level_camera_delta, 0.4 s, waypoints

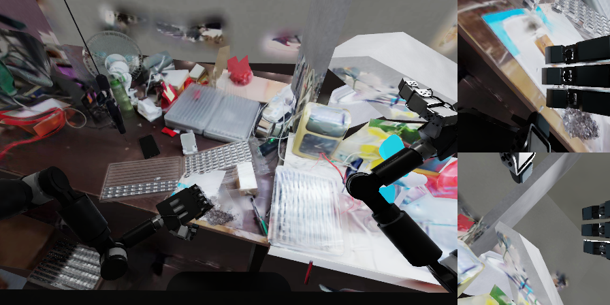R 479 276 481, -19 13 97, -98 5 -20, 114, tips -112 -40 144, -161 -173 131, -136 -195 131, -110 -214 123. L -115 804 370, -2 99 14, 29 -13 95, 20, tips -110 71 126, -94 93 117, -69 110 122, -49 131 116. Base. Camera 805, 0 74 67, 100 0 0

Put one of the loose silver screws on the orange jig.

R500500500t500500500i500500500m500500500r501501500 L500501501500500500499t500501499i500500500r500500500 B500500500
